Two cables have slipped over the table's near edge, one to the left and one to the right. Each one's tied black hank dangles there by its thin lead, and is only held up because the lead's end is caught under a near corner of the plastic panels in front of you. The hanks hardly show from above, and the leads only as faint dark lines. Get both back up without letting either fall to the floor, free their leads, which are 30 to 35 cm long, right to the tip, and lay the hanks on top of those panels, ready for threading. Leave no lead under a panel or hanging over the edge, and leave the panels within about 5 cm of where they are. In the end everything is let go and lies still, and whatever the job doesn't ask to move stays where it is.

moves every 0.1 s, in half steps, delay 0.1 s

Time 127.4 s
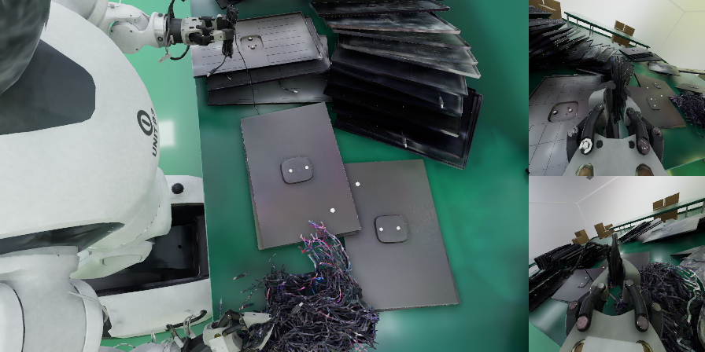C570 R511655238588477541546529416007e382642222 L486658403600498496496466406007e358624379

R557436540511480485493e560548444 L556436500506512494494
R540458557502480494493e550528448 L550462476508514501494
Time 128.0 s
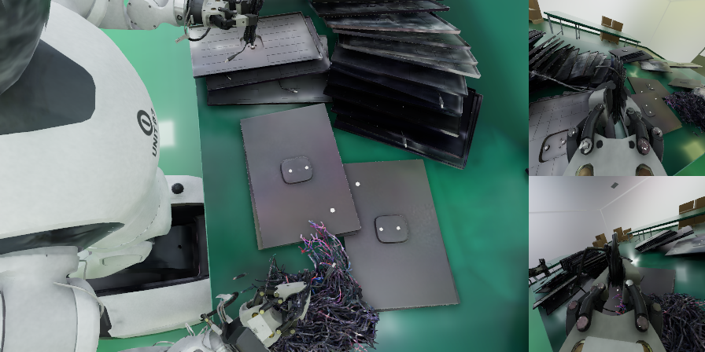C570 R523645255577475559564529429007e396651210 L499649396598502481483472406007e364626391

R510492573491480509493 L534498442505514508494
R508492575491480511493 L533502438505516510494
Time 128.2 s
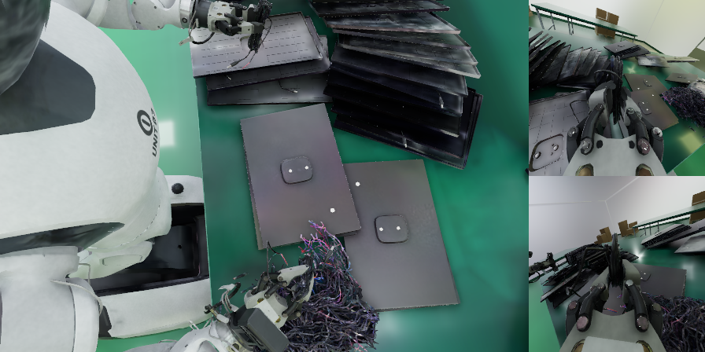C570 R525645263574481565567529432007e400652207 L503649390597506477479473406007e366626394

R507492571491480509493 L531502440503516510494
R507494569491480509493 L530502442505514508494
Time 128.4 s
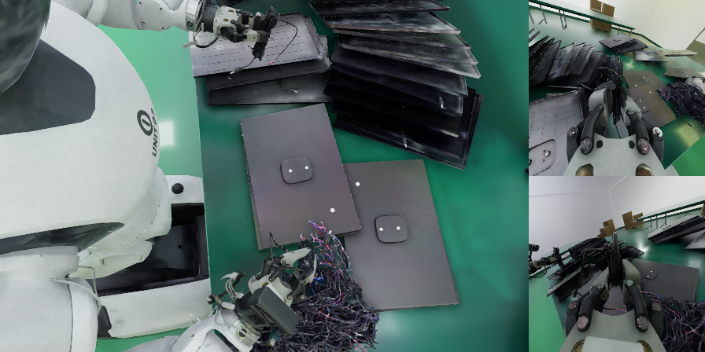C570 R525645270570486570571529436007e405654204 L506650385595511472475474407007e369627397

R506496573491478511493 L531504438505516510494
R507494569491480511493 L529504440505516510494
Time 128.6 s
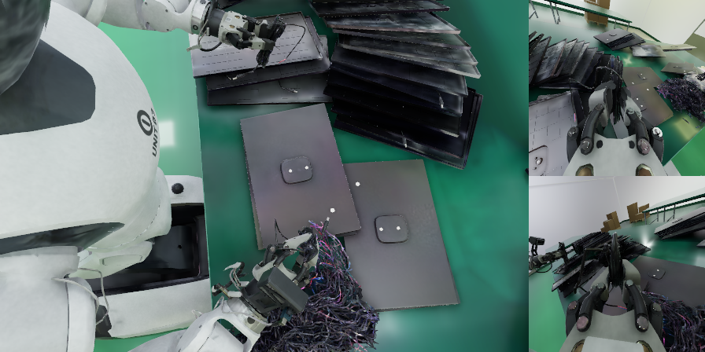C570 R526646277565493576574530440007e410656202 L509651379593516467472474408007e373628401

R507492569491480509493 L529502442505514508494
R505494571491480509493 L529504442505514508494e546518532
